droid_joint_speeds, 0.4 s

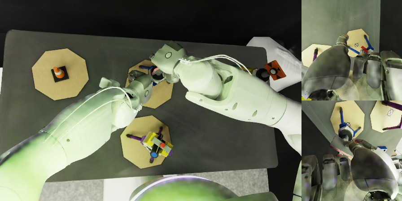R joints 99 -26 -7 89 -93 38 -22, 526 -20 223, 16 -18 -97, -94 -34 -9, 11, tips -47 -81 195, -45 -99 194, -29 -73 101, -9 -77 96, 11 -85 87. L joints 122 -30 -52 100 -129 -3 -2, 490 74 157, 56 15 -82, 32 -95 5, 66, tips -54 59 199, -53 137 198, -23 80 98, -2 81 92, 15 86 84. Camera 324 163 857, 14 -20 -97, -11 -98 19

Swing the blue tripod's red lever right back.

[0.00, 0.00, 0.00, 0.01, 0.00, 0.00, 0.00, 0.99, 0.000, 0.000, 0.000, 0.000, 0.000, 0.000, 0.000, 0.000, 0.000, 0.000, 0.000, 0.000, 0.000, 0.000, 0.000, 0.04, 0.07, -0.11, -0.13, 0.00, -0.24, 0.07, 0.28, 0.000, 0.000, 0.000, 0.000, 0.000, 0.000, 0.000, 0.000, 0.000, 0.000, 0.000, 0.000, 0.000, 0.000, 0.000]
